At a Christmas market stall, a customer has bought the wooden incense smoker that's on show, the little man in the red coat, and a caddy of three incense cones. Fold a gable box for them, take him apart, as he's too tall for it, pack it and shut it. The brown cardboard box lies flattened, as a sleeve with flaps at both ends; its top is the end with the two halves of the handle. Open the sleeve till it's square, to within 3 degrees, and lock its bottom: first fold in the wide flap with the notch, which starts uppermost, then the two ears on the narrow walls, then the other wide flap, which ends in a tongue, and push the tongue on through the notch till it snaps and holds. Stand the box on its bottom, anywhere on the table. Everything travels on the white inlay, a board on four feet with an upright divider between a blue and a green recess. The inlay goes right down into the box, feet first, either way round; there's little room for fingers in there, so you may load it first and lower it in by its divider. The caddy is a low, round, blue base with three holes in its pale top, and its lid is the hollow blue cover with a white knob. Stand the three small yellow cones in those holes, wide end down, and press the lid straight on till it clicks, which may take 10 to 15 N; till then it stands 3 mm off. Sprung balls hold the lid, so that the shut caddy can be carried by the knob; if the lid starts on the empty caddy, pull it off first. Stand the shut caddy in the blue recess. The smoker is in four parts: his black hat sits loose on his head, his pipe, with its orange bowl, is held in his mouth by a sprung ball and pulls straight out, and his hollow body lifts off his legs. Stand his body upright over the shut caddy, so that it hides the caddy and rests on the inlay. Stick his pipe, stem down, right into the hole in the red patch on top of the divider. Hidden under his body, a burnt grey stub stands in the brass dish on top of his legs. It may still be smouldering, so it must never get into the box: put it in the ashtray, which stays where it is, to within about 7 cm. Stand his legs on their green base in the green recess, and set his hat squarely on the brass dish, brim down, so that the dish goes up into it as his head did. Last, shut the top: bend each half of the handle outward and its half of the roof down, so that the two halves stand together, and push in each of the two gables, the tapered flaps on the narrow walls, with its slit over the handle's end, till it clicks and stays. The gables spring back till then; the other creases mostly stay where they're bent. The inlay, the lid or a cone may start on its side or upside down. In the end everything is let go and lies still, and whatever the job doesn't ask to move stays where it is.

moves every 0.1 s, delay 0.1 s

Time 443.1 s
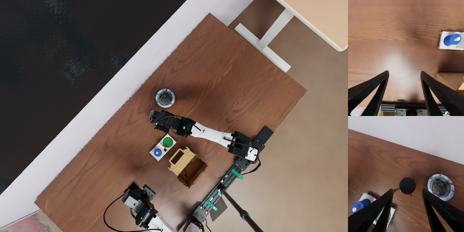C582 R473798289437575521533501594059 L457790195481597515567502574061

R492520504
R494517503499500498490
R495515503499500498490
R496515502499500498495
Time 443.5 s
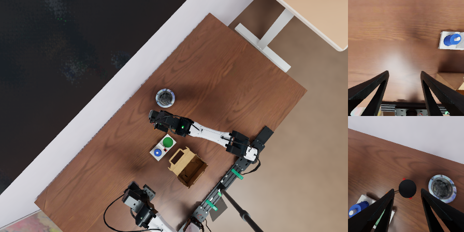C582 R472800289437575521533501594052 L457790195481597515567502574061

R497516502
R498518502499501497500
R499515502
R499509501500501499478
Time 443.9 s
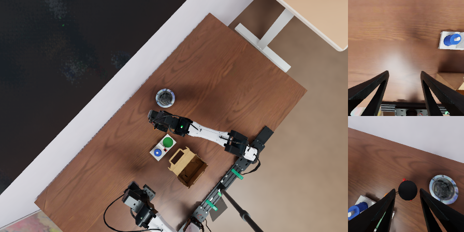C582 R471802290439576520533501594049 L457790195481597515567502574061

R499501501500501500478
R499499501501501500490
R500499501500500500492
R500500501500500500492
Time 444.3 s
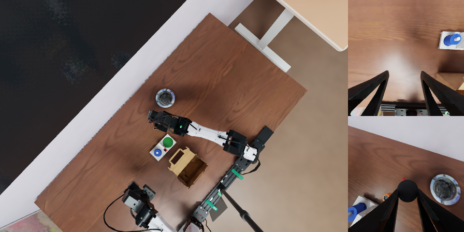C582 R471804290439576520533501594036 L457790195481597515567502574061

R500500500500500500492
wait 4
R500497500
R500494500500500501490
R500490500501500502490
R501486499
R501482499501500503490
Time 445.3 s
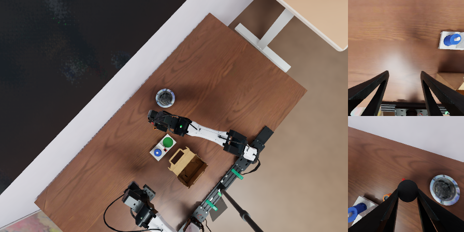C582 R471803290439576520533501594036 L457790195481597515567502574061

R501478500502500504490
R508476499502501504490
R515474499501501504490
R530473499501503504490
R542473499501504503490
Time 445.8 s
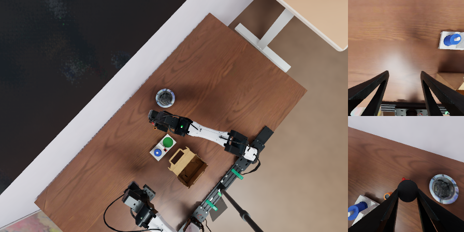C582 R473801290438576521533501594036 L457790195481597515567502574061

R545477499501504502490
R540494499501504502490
R537511499500503501490
R538526497499503499490
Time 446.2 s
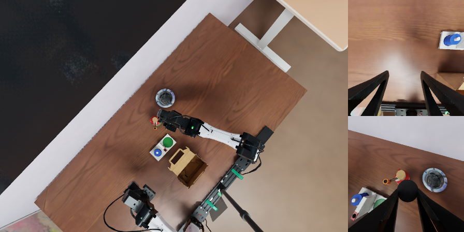C582 R484797290437574524536501593036 L457790195481597515567502574061

R532534497499503498490
R524534496
R519534496
R517527497
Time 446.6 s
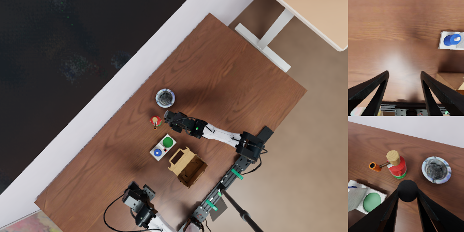C582 R491809290437574525538501592036 L457790195481597515567502574061

R518532497
R516534497
R517539496498501497490
R518537496498501495490
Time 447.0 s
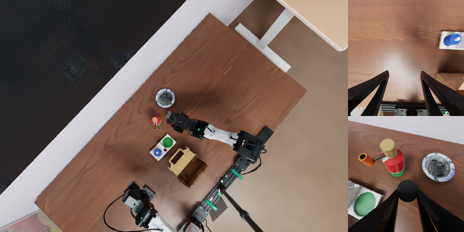C582 R493816290435572526539501592036 L457790195481597515567502574061

R516531496498501496490
R513525496498501496490
R512524497498501496490
R511523496498501496490
